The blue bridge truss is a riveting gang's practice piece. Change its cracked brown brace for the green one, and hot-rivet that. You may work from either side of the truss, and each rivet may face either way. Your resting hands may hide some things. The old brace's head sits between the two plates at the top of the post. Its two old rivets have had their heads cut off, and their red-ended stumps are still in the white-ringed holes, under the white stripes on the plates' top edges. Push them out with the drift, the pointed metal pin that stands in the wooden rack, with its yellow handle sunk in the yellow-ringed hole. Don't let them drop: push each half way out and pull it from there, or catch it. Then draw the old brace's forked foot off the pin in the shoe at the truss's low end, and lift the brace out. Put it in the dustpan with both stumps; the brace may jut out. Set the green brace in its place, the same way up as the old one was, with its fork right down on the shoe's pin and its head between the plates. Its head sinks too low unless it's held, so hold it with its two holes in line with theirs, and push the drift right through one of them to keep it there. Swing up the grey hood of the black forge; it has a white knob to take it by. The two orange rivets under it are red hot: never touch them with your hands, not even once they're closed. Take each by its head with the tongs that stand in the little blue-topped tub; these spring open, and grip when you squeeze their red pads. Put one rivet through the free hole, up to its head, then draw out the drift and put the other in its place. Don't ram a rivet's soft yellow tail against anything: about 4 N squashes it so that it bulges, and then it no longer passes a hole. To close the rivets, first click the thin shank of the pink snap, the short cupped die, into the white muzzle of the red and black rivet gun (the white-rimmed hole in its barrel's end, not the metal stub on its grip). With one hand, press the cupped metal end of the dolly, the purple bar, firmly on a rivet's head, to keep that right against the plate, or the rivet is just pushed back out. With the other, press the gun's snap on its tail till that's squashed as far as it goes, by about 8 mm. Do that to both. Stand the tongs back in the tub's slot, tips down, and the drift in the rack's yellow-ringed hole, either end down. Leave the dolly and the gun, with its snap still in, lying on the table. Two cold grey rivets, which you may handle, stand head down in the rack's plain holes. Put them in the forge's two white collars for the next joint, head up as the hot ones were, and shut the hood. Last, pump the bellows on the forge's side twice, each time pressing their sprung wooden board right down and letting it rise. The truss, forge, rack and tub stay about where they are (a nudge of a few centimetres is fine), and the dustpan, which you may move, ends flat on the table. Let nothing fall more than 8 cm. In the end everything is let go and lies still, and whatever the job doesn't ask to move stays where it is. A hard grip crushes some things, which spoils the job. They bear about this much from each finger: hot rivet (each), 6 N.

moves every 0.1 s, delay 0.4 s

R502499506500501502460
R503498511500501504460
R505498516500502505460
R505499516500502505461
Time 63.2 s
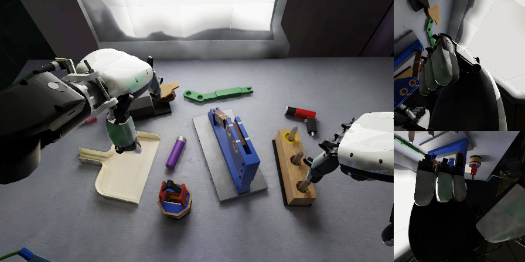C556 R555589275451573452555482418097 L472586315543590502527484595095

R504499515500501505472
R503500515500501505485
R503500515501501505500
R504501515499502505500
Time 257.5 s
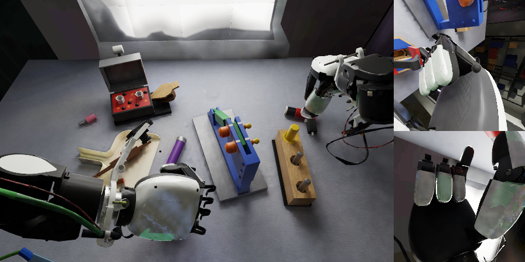C556 R564610342436574522467499406036 L485604285497598519598506482053

L500500500500500500505
L500500500500500500505
L500500500500500500505
L500500500500500500505
L500493496500500500505
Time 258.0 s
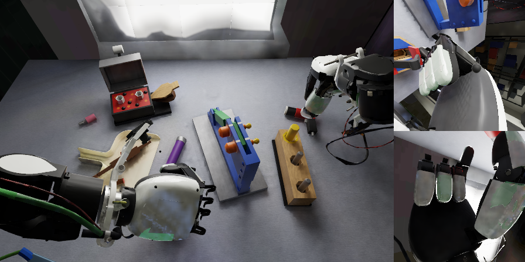C556 R564610342436574522467499406036 L485604285497598519598506482055

L499487493
L499477489
L498470487
L499470488500496496500
L499473491499492493500
L498479494496487491500
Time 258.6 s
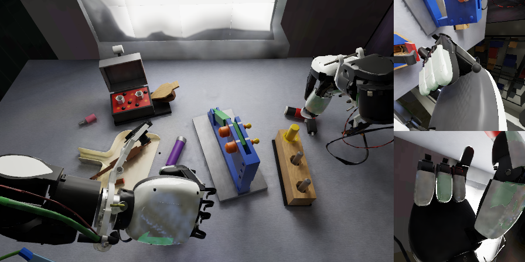C556 R564610342436574522467499406036 L485602283497598518598506482055

L498482496496485490500
L497485500496485490500
L497487502496485490500
L496487507497484490500
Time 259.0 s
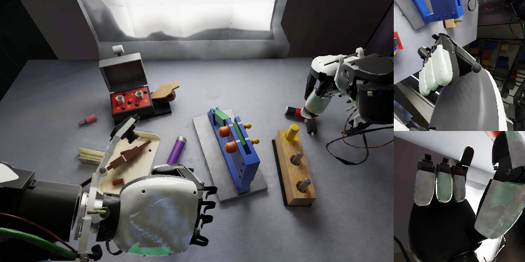C556 R564610342436574522467499406036 L486592279503599516599499489056

L496487509497484491500
L495488512498483492500
L493488515499483492500
L491491516498483492500
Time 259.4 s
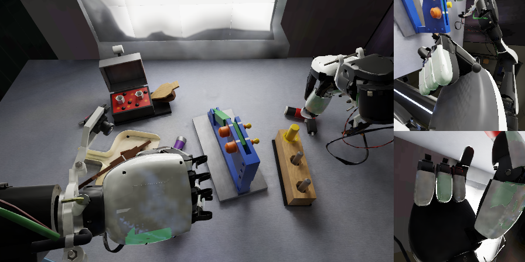C556 R564610342436574522467499406036 L486585280515598514598483511056

L489492518498483492500
L487494520498483493500
L485495521499482494500
L483498522499482495500
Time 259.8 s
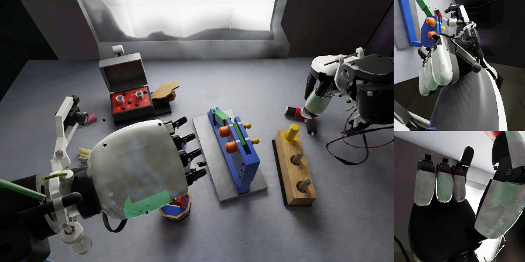C556 R564610342436574522467499406036 L484580287524596516590472535056

L483499521498482494500
L481501522498482495500
L479502524498482495500
L478505524497482495500
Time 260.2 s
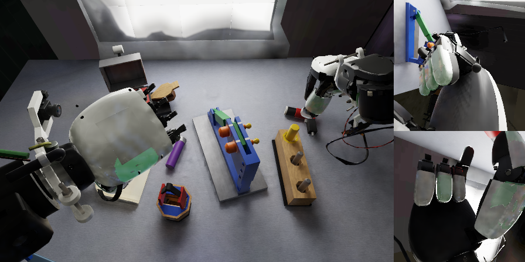C556 R564610342436574522467499406036 L477578295527594521575466557056

L476506524497482496500
L475508523497482497500
L476510523497482497500
L487507515498490497500
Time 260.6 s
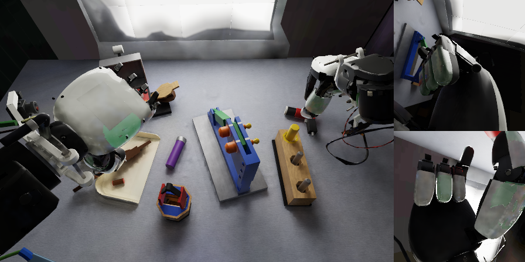C556 R564610342436574522467499406036 L470579302526593524558465573056

L488508515498490498500
L480511518496486498500
L486509514497490497500
L485509516497490498500
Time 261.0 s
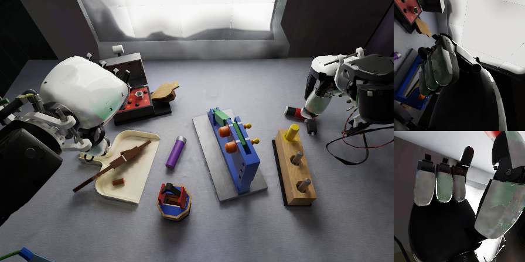C556 R564610342436574522467499406036 L458582311523594526535467588056

L480514518495486498500
L487511514497489498500
L487511516497489498500
L483516518495486498500
